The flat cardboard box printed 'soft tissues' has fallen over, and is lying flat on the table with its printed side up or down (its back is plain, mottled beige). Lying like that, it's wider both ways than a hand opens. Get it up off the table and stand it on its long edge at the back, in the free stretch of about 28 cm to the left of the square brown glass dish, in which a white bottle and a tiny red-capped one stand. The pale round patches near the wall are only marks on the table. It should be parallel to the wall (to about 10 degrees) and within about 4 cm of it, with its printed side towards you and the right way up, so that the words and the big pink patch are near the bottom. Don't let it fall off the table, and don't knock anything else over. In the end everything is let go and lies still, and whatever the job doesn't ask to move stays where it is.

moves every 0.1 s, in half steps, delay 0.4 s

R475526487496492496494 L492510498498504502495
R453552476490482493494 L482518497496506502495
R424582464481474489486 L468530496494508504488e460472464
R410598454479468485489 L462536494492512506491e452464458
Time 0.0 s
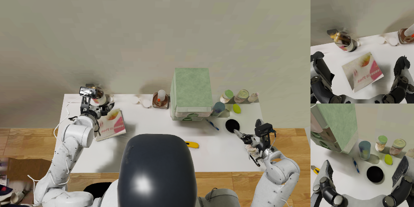C567 R609731326462526589592503539121e595743206 L438724350512557581599501485120e392736249

R401604449479466485484e498478460 L454540492490512508486
R401604451479466485489e504474466 L456540492492512506490
R386590456479470485484 L458540494492510506485
R372572462481474487489 L458542492492510506490e472470469
R358544473488480491485e497492486 L460538494492512504486e471468471
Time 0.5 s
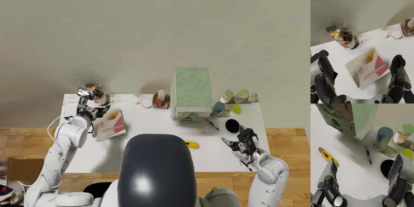C567 R593748318448540576582500557104e592742201 L432730349517561577597504475106e386732243

R353526481490484491490e508490492 L456542492490512506490
R345520480490484491485 L456540494492512506485
R347518482492484490490 L458538492492512506490
R345514484494484492486e490530539 L460538492492512506486
R345512486494486492490e483540553 L460538494492512506491
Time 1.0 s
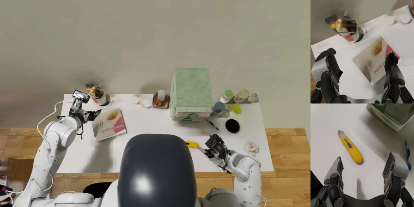C567 R563767310441558556569500572080e591740197 L423740347523567571593507463085e381727235

R345512490496484492485 L460540494490510504486
R344510496498484494490 L460540492490510504490
R347506520510484496489 L460538492492512506485
R350502540520482497493 L460538494492512506490
R356502551526482497491 L462540494492512504485
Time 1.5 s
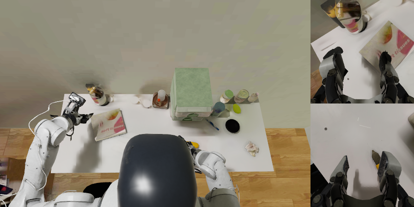C567 R526773306442569545561499579058e587746205 L413749346527573563587509452064e378723232

R359502557528482497494 L464540494492512504490
R361502557528482495491 L470544498494510504486
R361502559528484495494 L476546499494508504490
R376504574526486497492 L486550501494508502494
R390508592522486497495 L492550504496506502500
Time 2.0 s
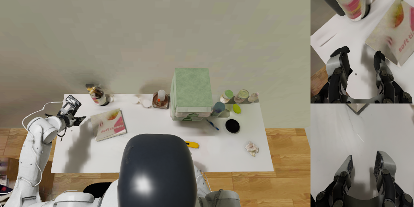C567 R490775314440565547549484586042e571757223 L403759344530579554580509441042e376720232

R436514619512492495500 L502552506
R469516638504498498500 L510552505
R491514635 L512546505
R494512616 L512538505
R496508584 L508528506e502502506
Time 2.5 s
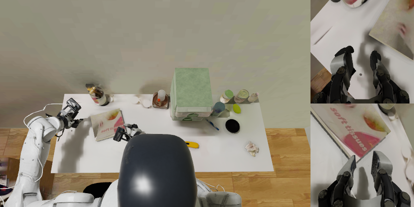C567 R461776331436557552538465585031e556758243 L399770344531582549576510436030e376720234

R497506562 L508520504e498496504
R498504532 L500510502
R501500512
hold
hold
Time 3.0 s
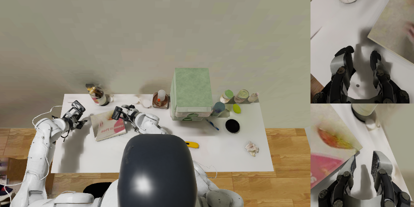C567 R456780361436556553537463585030e547750266 L401781345531582548576509435030e379724236

hold
R500504500 L504504502
R502508502 L506508504
R504510502 L510508505
R506510504 L510508507
R508512506 L508508508
R508512506502502498500 L508510506
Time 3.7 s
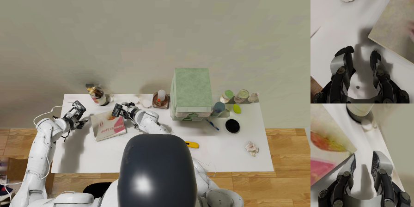C567 R456780364436556552537463585030e546749269 L401783346531582548576509435030e379724237

R506508504 L506506506
R502510500 L506508504
R500516498 L504510502e496496502
R498518498 L506514500e496496500
R496516496 L506512500
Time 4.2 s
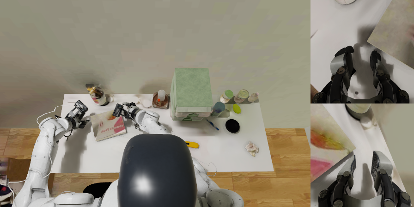C567 R457782365436556553537462585030e546749269 L403785347531582548576509435030e381726238

R492514496 L508510504
R492510496 L508506504
R494506496 L508504502
R494502498 L508504502
R494502498 L508502504
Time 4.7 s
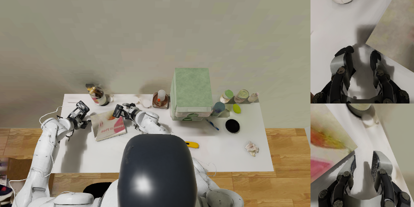C567 R456785365437556553537462585030e546749269 L404787347531582548576509435030e381726239

R494502496 L506500504
R492500496 L506500502
R492500496e504496508 L508500502
R492500496e506496508 L508500502
R500500500 L500500500
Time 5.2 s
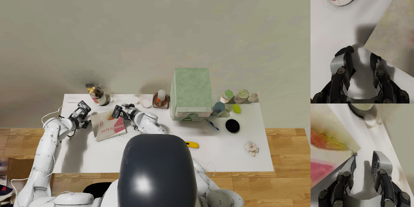C567 R455786364437556553538462585030e545748269 L406788348531582548576509435030e381727239

hold
hold
hold
hold
hold
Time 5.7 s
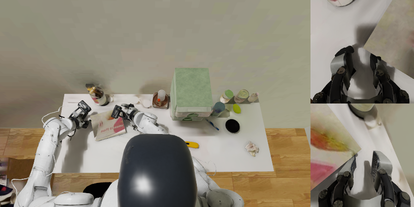C567 R455786365437556553538462584030e546748270 L406789348531582548576509436030e382727240

R494500498 L502498500
R492496496 L504494500
R494492496 L504490500
R498484496500504500500 L504484504500502502500
R500478494498504500500 L506480506
R504472494494506500500 L508470510504506502500
R506468494490508501500 L511466511506508500500
R508462494488508501500 L513460515508510500500
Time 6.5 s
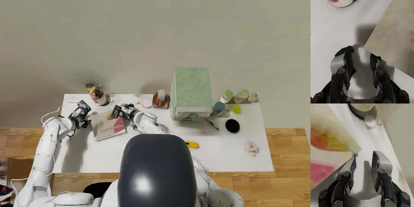C567 R455786365437557553537462584030e546748270 L406788348531582548576509436030e381727240

R512458491486510499500 L517456515508510502500
R514456493486510499500 L519454517508512502500
R510458492486510501500e495492510 L519456515508512502500
R512460493486510501500e497492514 L521458515510510501500e489480511
R514460495488510499500 L525460515508512502500e487478511
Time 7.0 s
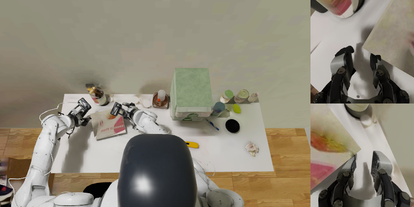C567 R458779363443563553543468584030e544748269 L408780350533581549572512431030e380725241

R516462495488510499500 L525464515508512502500
R516462493486510501500 L525466515508512500500
R516462497506510504500 L527466515520512501500
R516460499528510507500e541524476 L527466517532510502500
R519474489534508504500e552532465 L528474509536510500500e492494466
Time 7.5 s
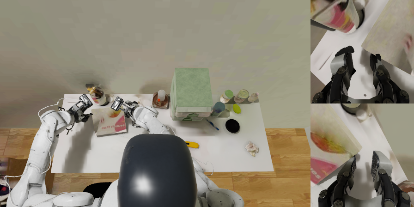C567 R463771361450571549550478584030e543747270 L412770354536578551565519426030e378721243

R521480485536508500500 L530478506536512500500e492494466
R517480485534508502500 L526484503532510502500
R517484487534504502500 L528484503532506500500
R518486493534502500500 L530486498534504498500
R518490495534500500500 L530490496534502498500
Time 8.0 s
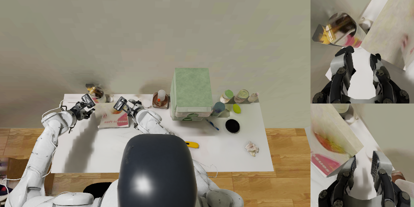C567 R468762361453561564558466574030e548750266 L417762358540564566557539427029e377721240

R510494494520498501500 L520498495518502499500
R510498494516500499500 L520498495516502499500
R510494498522500501500 L520496497522502499500
R512498497520500501500 L524500495520502499500
R506502496510498499500 L516504495510502499500
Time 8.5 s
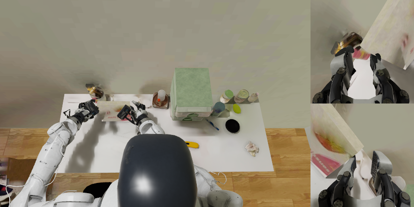C567 R473757360455538581561446558030e558755258 L422757360542543580554560440029e379723232

R504502496510498499500 L516502495512502497500
R506498498516500499500 L516500497518500499500
R510504498518500499500 L520506495518500499500
R508504496516500501500 L518504497514502499500
R504506496508500500500 L514504497506502498500
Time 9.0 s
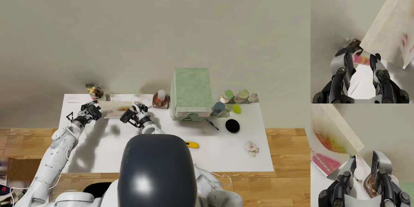C567 R476756360455525586561438550030e564756256 L425756360542530586553568450029e381726229

R498504496 L508502498
R498502496 L506502498
R498502496 L506502498
R498500498 L506502498
R496500498 L506502498
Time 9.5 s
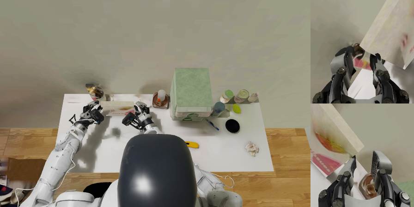C567 R479756360456515588561433542030e567756254 L427756360542519589554574458029e383729228

R496500498 L506500498
L506500498
L506502498
L506502498
L504500498
L504500498
R506500498 L496502498
R516500497 L486502499
R521504487500500500510 L476488499494502504514
R527508481500500500510 L468474500488502509514
R526518459500502500507 L478436503477506515520
R525524439 L490412501465510522513
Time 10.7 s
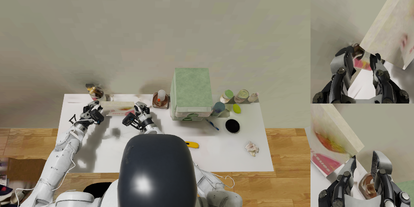C567 R479756360456515588561433542030e567756254 L428756360543519588554573458029e383729228

R520536417496500502500 L510408505461514528516
R524540411492500504500 L524432505455516530510
R524534429477498513506 L542462506453516530510
R523526449463498524506 L550484507453516530506
R528516467461500528508 L559490509453518530508e533464641
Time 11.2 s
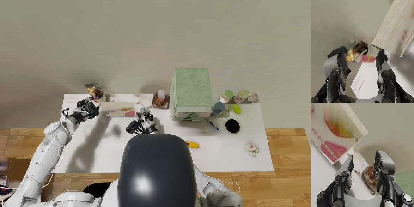C567 R484759349455514588561433542040e574756246 L425746358545544577543565437055e376718234

R526518469459500526505 L557492511453518530506e543444642
R529518471459500526508e512494461 L551494509454516532508
R527514471461498526506e510494461 L551496509453516530506
R527516475465500522507 L551506509461512524506
R525514479469500518500 L541518512471508523500
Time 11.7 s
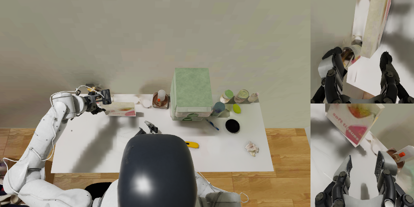C567 R488767333448529581569459559048e582755233 L437743356538584538517534407069e379709264

R519510485477500513500 L528528509487504515500
R518508491484502509500 L520530509498500508500
R512506497492502504500 L508520502e506488506
R508504502 L502508498e500482502
R506500502 L490498504
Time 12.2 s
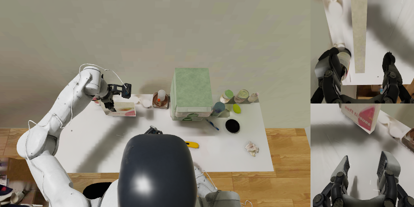C567 R492771326439540568572493569058e584754226 L451746355523597501501501400078e393692290

R506502502 L496496504
R506502504 L496498502
R504502502 L496498502
L496498502
hold
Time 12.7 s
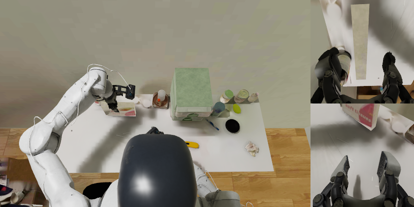C567 R493772325438542566573501569058e585754224 L454750356520598500501500400078e396690292

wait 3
L496520502500502500494
L492540502500504500494
L496556496498504498487
L502560496498504498490e502506502
L504550496498502500490e504494504
L496536496498502502494
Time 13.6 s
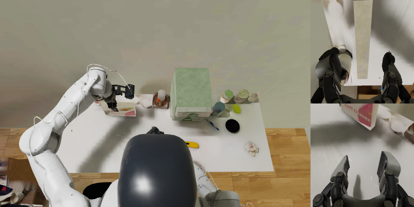C567 R494772325438542566573501568058e585753224 L453750357520598501501501400077e396690292

L500516498500500500460
L502508496498500500460
L504504498498500500467
L502504498500502500486
L502504498500502500489
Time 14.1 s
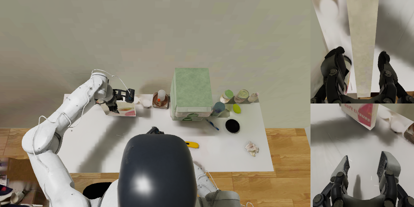C567 R494772325438542566573501568058e585753224 L452763357520598500499501400054e396692292

L502504496500500500490
L502502496500500500491
L502502498498500500491
hold
hold
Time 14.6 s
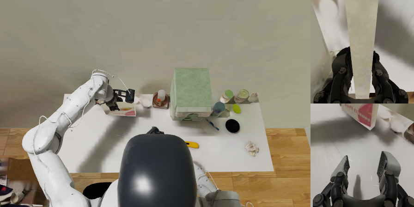C567 R494772325438542566573501568058e585753224 L452763357520598500499501400024e397692292

hold
hold
L516480495506500500490
L532456490512498499490
L544462536520498499490
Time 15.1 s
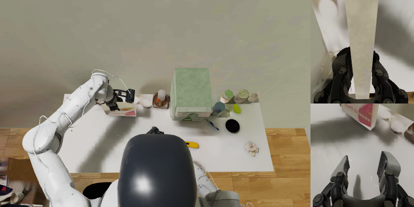C567 R494772325438542566573501568058e585753224 L453763357520598500499500400024e397692292

L552482583524496499490
L541498594514496499490e566496541
L522506589506498500490e570492539
L503510568506498502490
L502516542
L501512518
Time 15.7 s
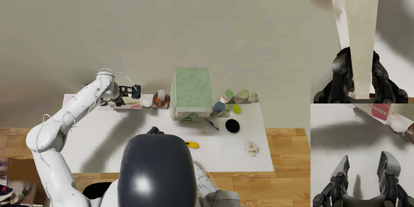C567 R494772325438542566573501568058e585753224 L460758364519597512501512401024e400692294

L502502506
L502496504
L502494504
L502494502
L502494502
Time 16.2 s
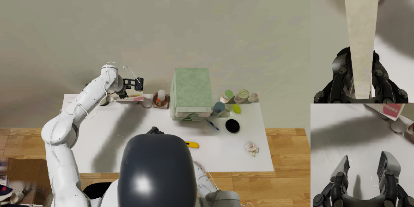C567 R494772325438542566573501568058e585753224 L463762377519597515501515401024e412693300

L500496502
L498496502
L500496502
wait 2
L500504500
L500506500
L502508500
L502510498
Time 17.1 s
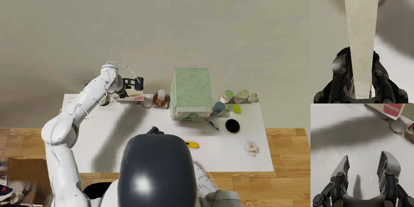C567 R494772325438542566573501568058e585753224 L463762377520597516502516401024e412692300

L500512498e500488502
L500512498e500484502
L500500500500500500490
hold
hold
hold
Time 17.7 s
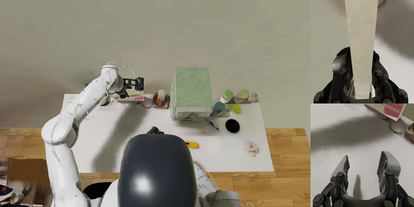C567 R494772325438542566573501568058e585753224 L464763378521597516502516401024e412692300

hold
L500502504496500500518
L500502508492500500518
L498488504494500500515
L496476500
L496456496
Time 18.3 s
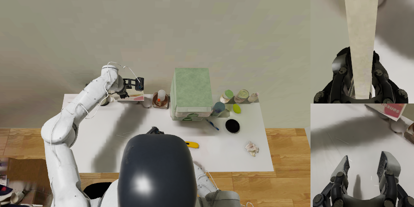C567 R494772325438542566573501568058e585753224 L464763378521597515502515401026e412690301

L500444492e486456497
L499430472502500502510e465446488
L496424452502500504510
L498442424502502502518
L499462406502502500513
